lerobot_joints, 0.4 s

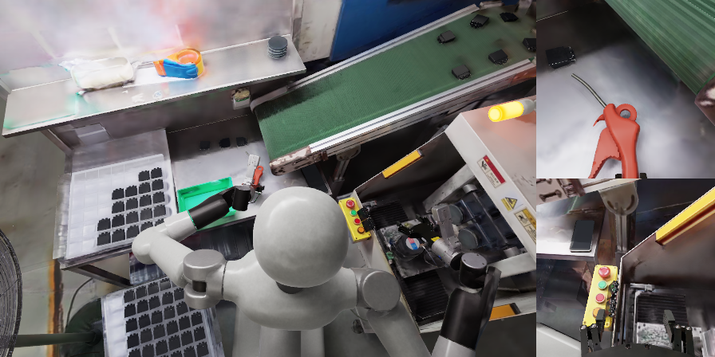R joints -71 31 83 -127 50 34 54, 252 -433 243, 76 29 -58, 37 -93 2, 69. L joints -42 47 65 -110 -97 31 56, 468 138 46, 62 -13 -77, -20 -98 0, 21. Camera -117 42 1224, 47 3 -88, 5 -100 -1
{"right_j1.pos": -70.9, "right_j2.pos": 30.8, "right_j3.pos": 83.1, "right_j4.pos": -127.5, "right_j5.pos": 49.6, "right_j6.pos": 34.0, "right_j7.pos": 54.1, "right_grip.pos": 100, "left_j1.pos": -41.8, "left_j2.pos": 47.3, "left_j3.pos": 65.0, "left_j4.pos": -110.1, "left_j5.pos": -96.5, "left_j6.pos": 31.2, "left_j7.pos": 55.7, "left_grip.pos": 31}

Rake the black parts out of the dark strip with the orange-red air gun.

{"right_j1.pos": -70.9, "right_j2.pos": 30.8, "right_j3.pos": 83.1, "right_j4.pos": -127.5, "right_j5.pos": 49.6, "right_j6.pos": 34.0, "right_j7.pos": 54.1, "right_grip.pos": 100, "left_j1.pos": -41.1, "left_j2.pos": 47.3, "left_j3.pos": 65.7, "left_j4.pos": -109.7, "left_j5.pos": -95.2, "left_j6.pos": 30.0, "left_j7.pos": 55.0, "left_grip.pos": 0}
